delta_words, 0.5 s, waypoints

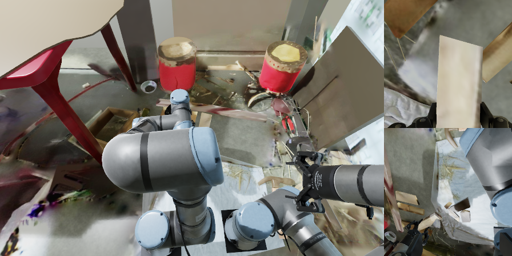R 259 573 194, -32 88 35, -14 32 -94, 88. L -68 918 539, -2 100 -2, 83 3 55, 52. Camera 1006, -2 84 55, 100 2 0

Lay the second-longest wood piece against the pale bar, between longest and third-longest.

R right 0 tipaway 0 L left 28 down 31 away 125 cw 35 tipright 1 close 40
